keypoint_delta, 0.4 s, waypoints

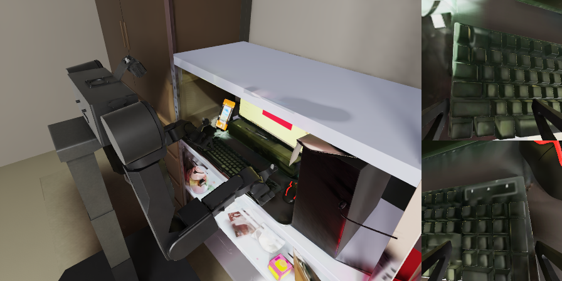R 197 723 710, 36 79 49, 52 26 -81, 100. L -23 725 1008, 58 79 16, 58 -27 -77, 100. Camera 751, 0 56 83, 100 0 0

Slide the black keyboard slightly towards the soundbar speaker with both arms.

R505494496497498500498498511 L498487509501497496505499498
